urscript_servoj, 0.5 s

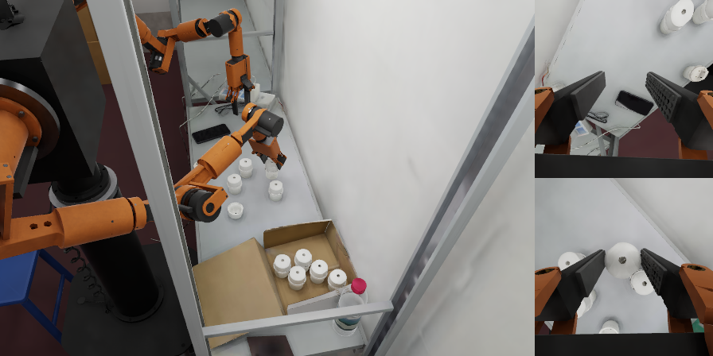R joints 155 -115 -132 -33 31 71 -7, 528 163 110, 27 33 -91, 77 -64 -1, 47. L joints -116 -63 124 -111 -40 112 6, 459 395 172, 3 -4 -100, -77 -64 0, 54. Camera 331 -744 1008, 13 68 -72, 98 -18 1
servoj([2.6968, -1.9987, -2.2958, -0.5763, 0.5482, 1.2417, -0.1292]) # right
rq_move(90) # right
servoj([-2.0277, -1.1047, 2.1707, -1.9460, -0.7048, 1.9488, 0.1003]) # left
rq_move(64) # left

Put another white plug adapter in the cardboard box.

servoj([2.6138, -1.8608, -2.2471, -1.0666, 0.2810, 1.6359, 0.4702]) # right
rq_move(149) # right
rq_move(62) # left
